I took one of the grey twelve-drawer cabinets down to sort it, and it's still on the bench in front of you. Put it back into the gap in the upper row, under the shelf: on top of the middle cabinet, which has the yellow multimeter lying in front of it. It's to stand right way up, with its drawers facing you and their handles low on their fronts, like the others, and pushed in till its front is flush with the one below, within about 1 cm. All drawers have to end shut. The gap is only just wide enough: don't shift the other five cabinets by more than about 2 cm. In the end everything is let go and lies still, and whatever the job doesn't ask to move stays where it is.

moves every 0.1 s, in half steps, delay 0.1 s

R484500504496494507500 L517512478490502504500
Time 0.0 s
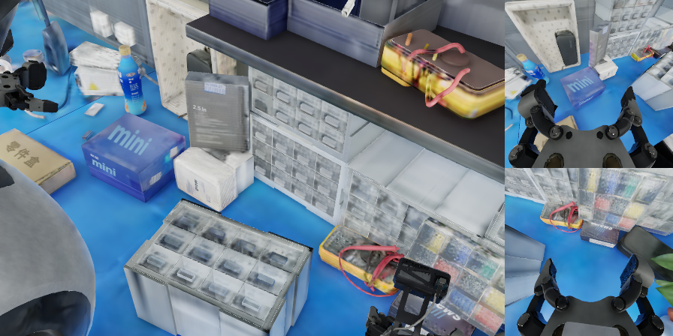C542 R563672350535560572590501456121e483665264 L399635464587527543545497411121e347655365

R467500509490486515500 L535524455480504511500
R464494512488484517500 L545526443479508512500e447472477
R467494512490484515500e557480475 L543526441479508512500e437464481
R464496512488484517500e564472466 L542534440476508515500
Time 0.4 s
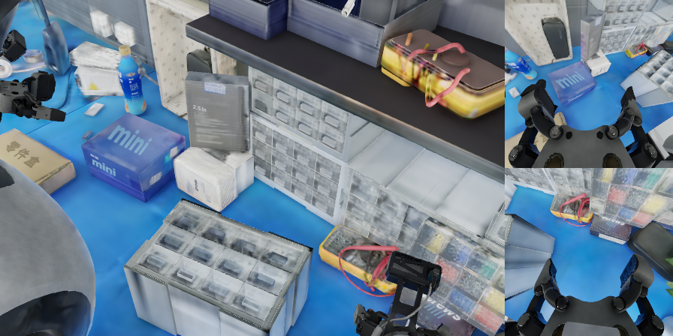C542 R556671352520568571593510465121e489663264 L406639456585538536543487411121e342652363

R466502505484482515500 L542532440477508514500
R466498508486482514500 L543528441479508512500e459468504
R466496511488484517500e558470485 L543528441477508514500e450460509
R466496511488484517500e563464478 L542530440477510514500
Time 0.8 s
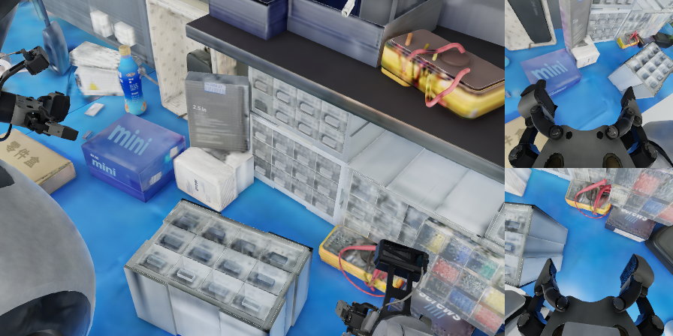C542 R548671354502575566595520475121e499659261 L414645445582551525542476412121e334647363

R470500504486484514500 L542528440477510514500
R466500508487484515500 L543528441476508512500e470468529
R466498511488484517500e558456491 L543526441477508511500e466462533
R467498509487484515500e567446485 L542530440479508512500
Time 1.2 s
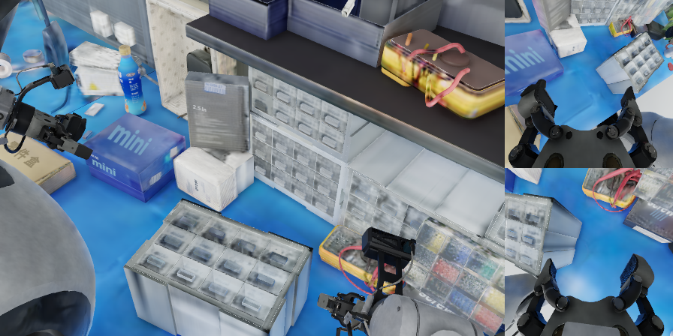C542 R540670356484580559594530484121e509653260 L423651434579561512540465416121e329641369

R472500505486484514500 L542528440477508514500
R469498505487484515500 L542526440479508512500e486470552
R466498508487484518500e554450506 L543524441479508512500e488466559
R469498508486484517500e554444509 L541530438477510514500
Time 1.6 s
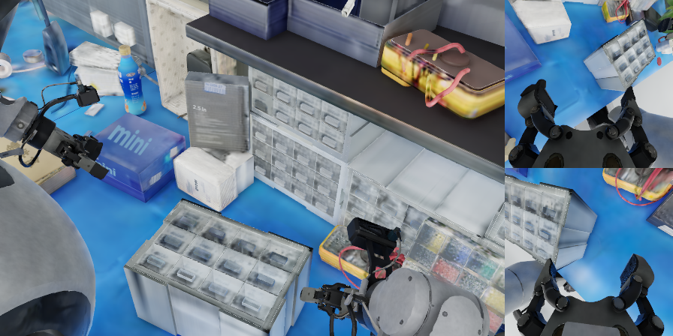C542 R532670357467581549591541492121e520644260 L431657423573568499541455421121e327637377

R473500507486484514500 L540526441477510511500
R469498508488484514500 L540526444477508511500
R466498508488484517500 L542526443476506512500e519482565
R469498508487484515500e539450526 L540526444477508511500e524484565
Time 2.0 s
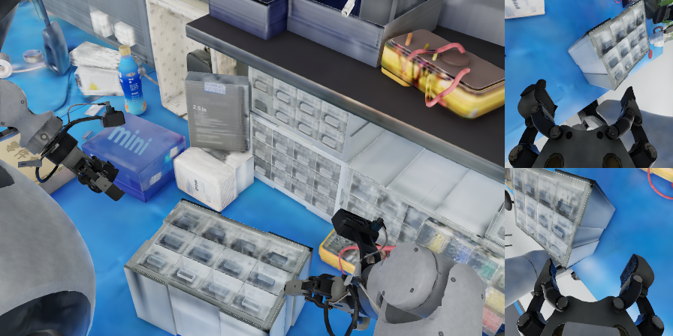C542 R526669359454580539587550498121e527637263 L439661413568572485541446427121e329635387

R469502511487486513500e534458529 L539530448481508512500
R467506512490488513500 L545532451483506511500
R466508514491488511500 L543528453483506508500
R476506510496492507500e514480520 L527516471490504504500
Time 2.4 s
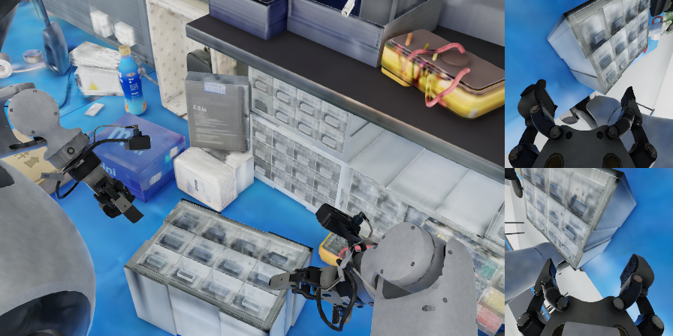C542 R518670361442577526580560502121e532631269 L448668402561574471543439434121e336635397

R480510511497496503500 L523516481496502501500
R483518508 L524522485e520506512
R477520511499498501500 L526522481496500501500e520508512
R477516508e510482507 L519518485
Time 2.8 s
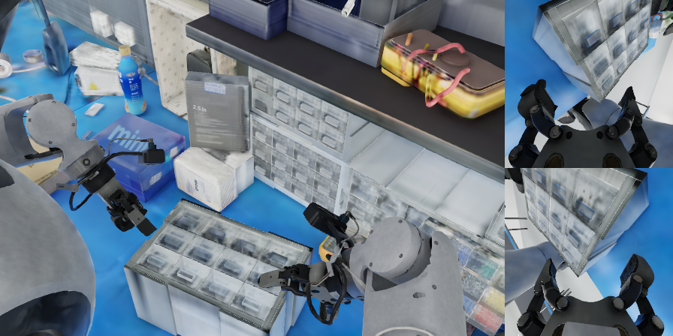C542 R514673363440577524579561503121e534629272 L452672398560574469543438435121e341638399

R482514507e513474504 L517514489
R493510501497498500500 L514512492499502501500
R493506504 L511510495
R491506506 L510508496
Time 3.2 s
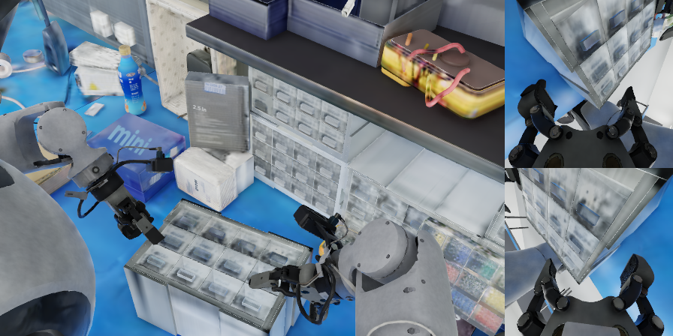C542 R511675364439576523579562503121e535627272 L455674397559574468543438435121e344639400

R490508504e508480503 L510510493497500500500
R490508504e511476503 L510510493
R497506500 L509508494
L504504496
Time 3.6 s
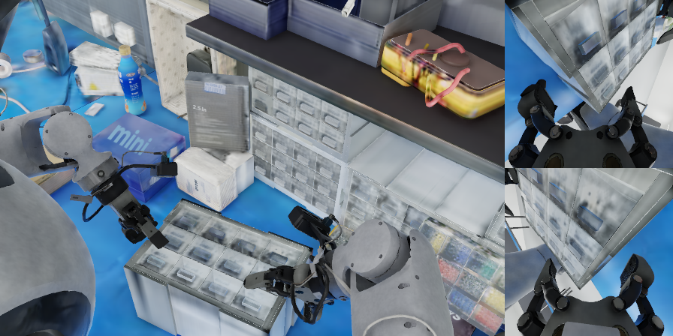C542 R509676365439576523578562503121e536625273 L457676396559574467543437435121e346641399

hold
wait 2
R494516506 L513516496
R489532508 L523532492
R484536507 L521534490
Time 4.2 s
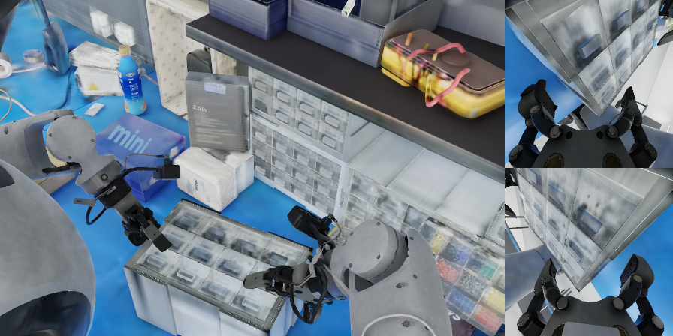C542 R509678366439576523579562503121e536625274 L458678395559574467543437435121e347642399

R483532505 L517530492
R482516507500500503500e503494509 L513512490
R477506505501498504500e506490509 L513498487499502499500
R477498505501496504500 L511490489499504496500
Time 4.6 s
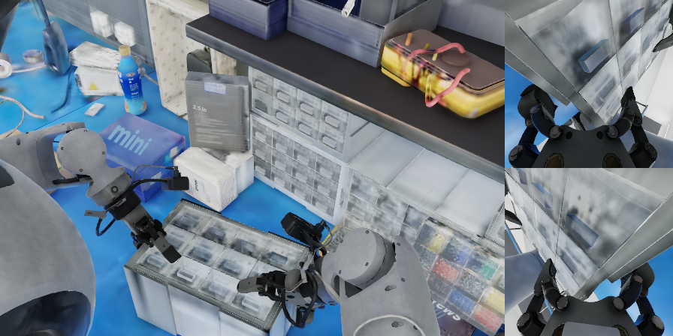C542 R506683367439576523578562503122e535626275 L462683393559574467543437436121e350644398

R472494505503494506500 L510490487499504496500
R473488507507496504500 L513484490502504493500
R476482510510496502500 L516478493504504490500
R480476511517498497500 L521472496512506486500
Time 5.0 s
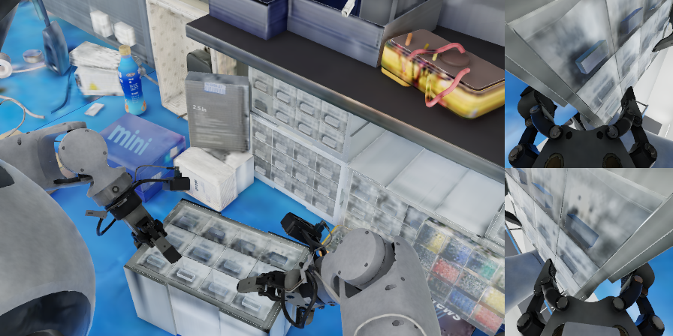C542 R506683367440576524579561503122e536624274 L462683394559574467543438435121e350644399

R484470515524498496500 L524466499517508483500
R488466514530500493500 L528462498523510481500
R490466515531500492500 L531460498526510478500
R490468513530500491500 L531464495526510478500
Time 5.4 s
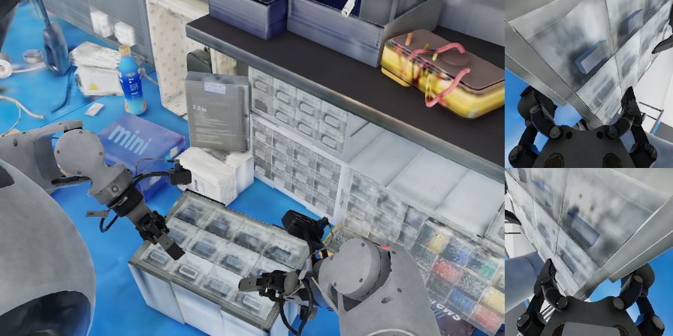C542 R508680369446576536583555509122e536623269 L465680397563574476537444426121e350644399

R489472511528500492500 L528468492520512480500
R486476508524498493500 L524472488517512483500
R480480508516496499500 L520476486510508487500
R480480511516496499500 L520476486509508486500
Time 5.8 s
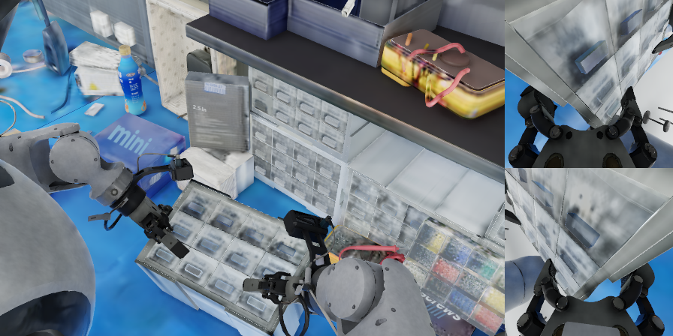C542 R511678369453574549588546513122e535621261 L468677399568572485530453417121e350643400

R481480512518496496500 L523476486510508485500
R483478511520496495500 L523476486513508485500
R481478510520496497500 L521478485513510485500
R479478510516496499500 L519478482509510486500
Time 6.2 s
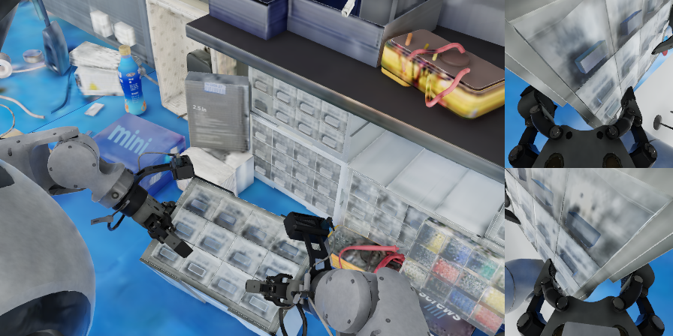C542 R513678370458572555590541516122e534620259 L470676400572569489527459413121e349643400

R474480508510494502500 L513480479503508492500
R473482509508494503500 L510480479500506494500
R472482511507494504500 L510480479499506493500e503508492
R473482509506494503500 L510480479499506493500e503508492
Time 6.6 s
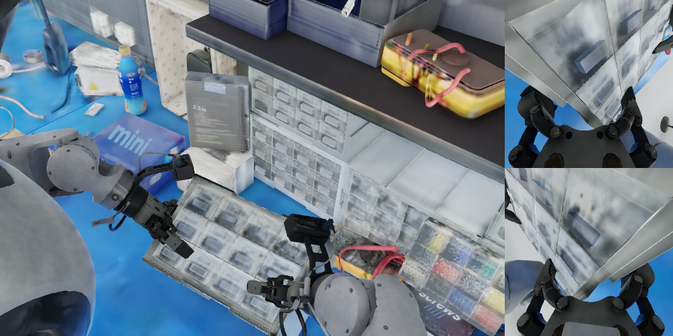C542 R513678370459571558591539516122e534620257 L471676401573568491525461411121e349643400

R473482509506494503500 L512480480499506493500
R473482509506494503500 L512478480499506493500
R473482509506494503500 L513478479499506493500
R473482509507494504500 L513478479500506492500
R479478515521496496500 L526474483513508482500
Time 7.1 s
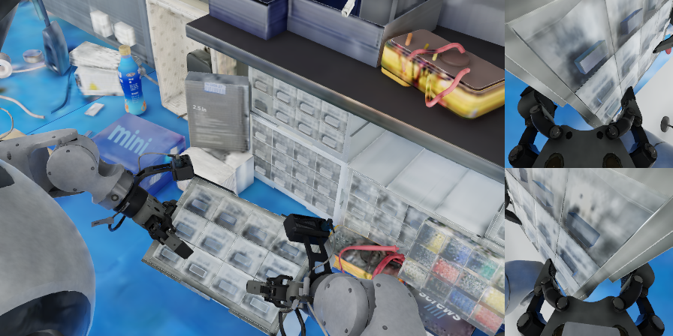C542 R513678370459571558591539516122e534620256 L471676401572568491525461411121e349644399

R486474520533498488500 L538472488524510473500
R484478515537498486500 L541476485529514472500
R480482511538496485500 L538482479529514472500
R477486508537496486500 L537488478527514471500
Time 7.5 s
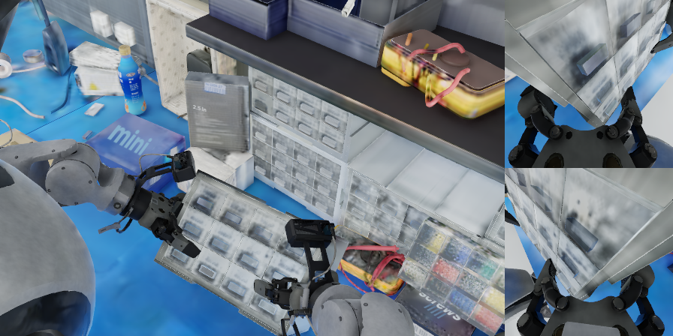C542 R518677373471563572595524518122e532619252 L476674403580559501518476405121e349644398

R476488510537496486500 L536490476526514472500
R479488510536496485500 L536490474526512472500
R479488510536496485500 L536490474526512472500
R480490508536496485500 L536492468526514472500
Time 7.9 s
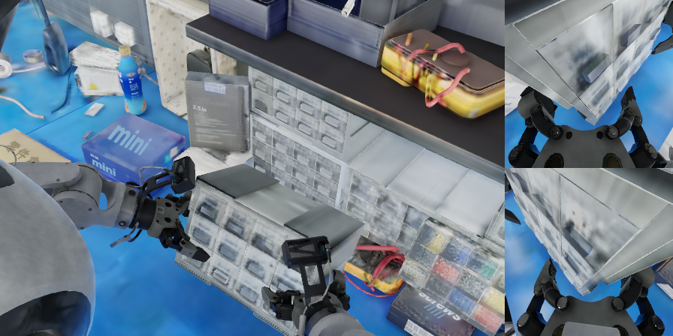C542 R522678373482549585598504519122e530618247 L481675406589545510513496401121e348645396

R482492507536496485500 L534494467526512472500e512522475
R483492505536494482500 L534496464526512472500e513526470
R483494508536494482500 L534496464526512472500
R481494510533494485500 L532498464524510473500
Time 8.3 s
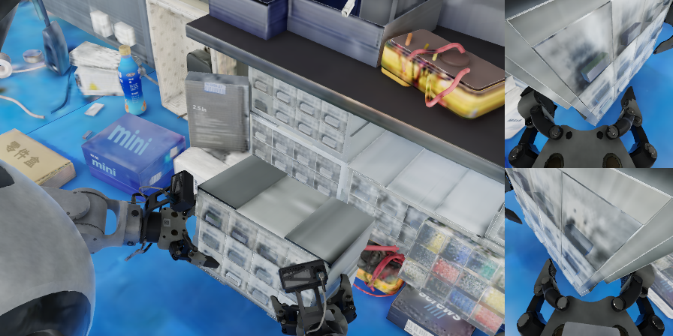C542 R527680373491530595597482515122e529621246 L486676406596525515511518402121e350649392

R477494508530494488500 L527496462520510478500
R476492510526492489500e487534507 L525494462516510482500
R470490509516492496500e489526505 L520488466507508487500
R470488509514492497500 L520482466507508487500
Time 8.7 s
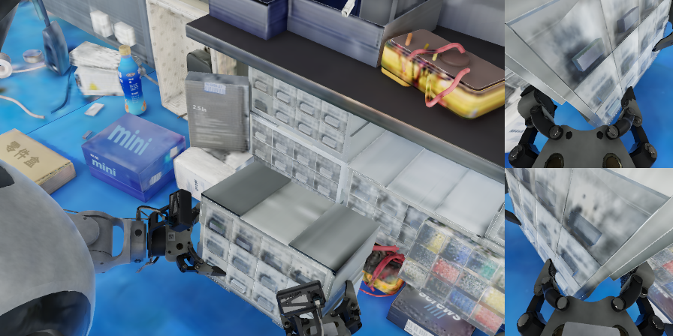C542 R529683372494519598595471511122e527626247 L489679405597515517512529405121e353651389

R473486509520492495500 L522482465512510483500
R476488510523492492500 L523486464513510482500
R476490510520492492500 L523488464514508483500
R473488509516492496500 L519486465510508487500
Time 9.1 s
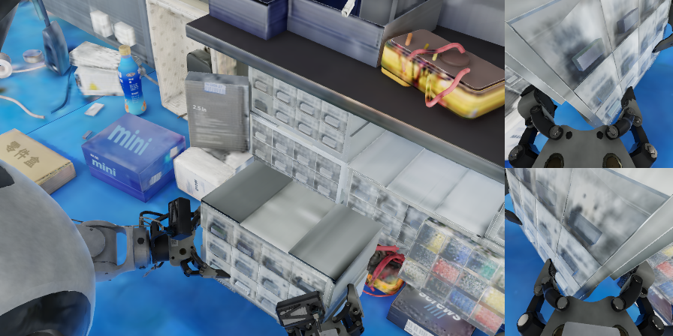C542 R531683372495509599593464508122e526628248 L490680404598505518514537408121e355653388

R469486511510492499500 L516484465503508492500
R467482512507492502500 L515480466500508494500
R467480512507492502500 L513480465500510494500
R467480512507492502500 L512480466500510494500
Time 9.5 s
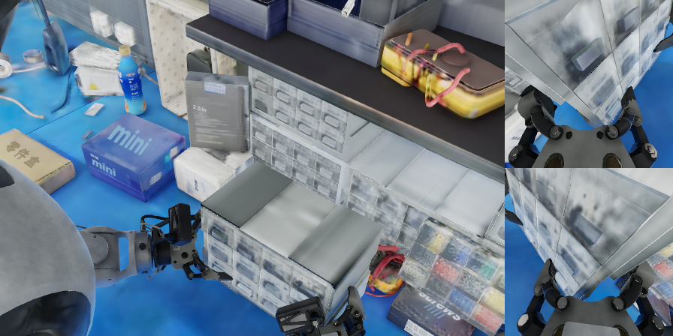C542 R531684372495508600592463508122e526629248 L490680404598504518515539409121e356653388

R467480512507492502500 L513478465500510494500
R467480512507492502500 L513478465500510494500
R467480512507492502500 L512478466500510494500
R467482512507492502500 L512478466500510494500
R467474512507492502500 L515472463500510494500
R467468512507492502500 L518466463500510494500
R470454509507492502500 L519450462500510494500
R472442508508492500500 L518438461502510493500
R476424507508492500500 L523422458500510492500
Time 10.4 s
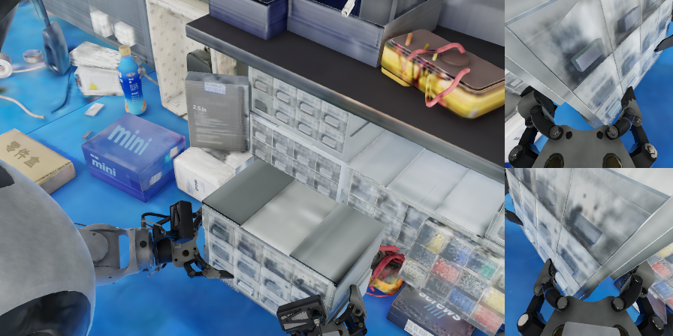C542 R532680371495508600592463507122e526627247 L491676403598505518515539409121e356653388

R480414505508492500500 L528414457502510493500
R490408504508492500500 L536408457503512492500
R499410504508490500500 L543410455503512492500
R511412503508490500500 L556414454502512493500
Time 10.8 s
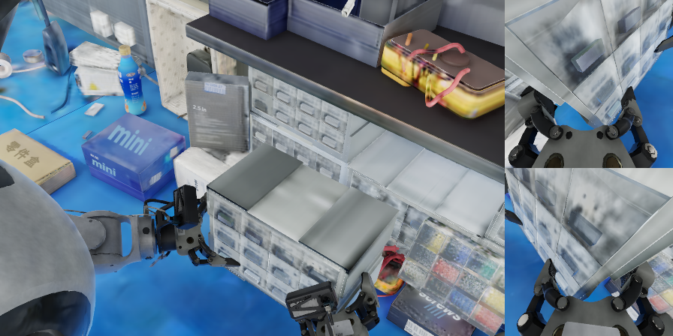C542 R536670370496508600592462507122e527621244 L495666402598504518515539409121e357653390

R521414502507492499500 L563412453502512493500
R524416502509492497500 L569414453502512493500e564518494
R528416503509492497500 L569416453502512493500e568518493
R528418503507492499500 L570416452500512492500
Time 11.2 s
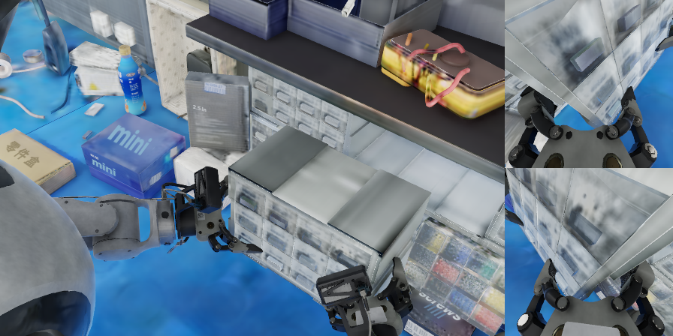C542 R547656368496507600592462506122e528613241 L507653401598504518515540409121e368655390

R528420503507492499500 L570418452502512493500
R528426509507492499500 L570426454503512494500
R528432512507492499500 L569432456503512494500
R520448517506492500500 L560446458501512496500
